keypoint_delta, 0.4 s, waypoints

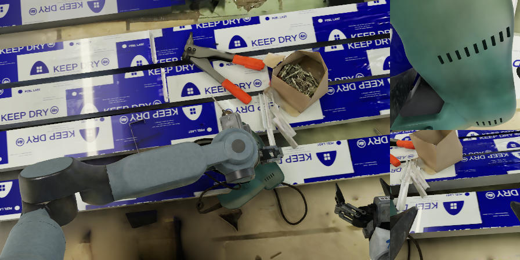R 370 1100 125, -9 57 82, 99 0 10, 101. L 159 1225 186, 28 96 7, 93 -29 25, 101. Camera 1331, 0 98 22, 100 0 0

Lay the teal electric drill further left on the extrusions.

L499500500475508493528493505
